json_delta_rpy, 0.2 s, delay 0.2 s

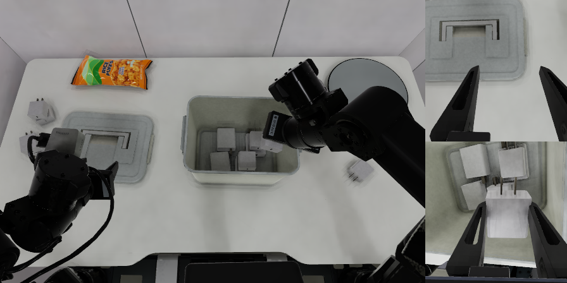R 302 -103 170, 35 21 -91, -17 -94 -28, 40. L 236 249 174, 71 -4 -71, -7 -100 0, 61. Camera 77 27 673, 38 0 -92, 0 -100 0

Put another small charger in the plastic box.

{"right": {"position": {"x": -2.1, "y": 30.7, "z": -34.0}, "rotation": {"roll": -1.9, "pitch": 1.3, "yaw": 2.8}, "grip": 0.25}}
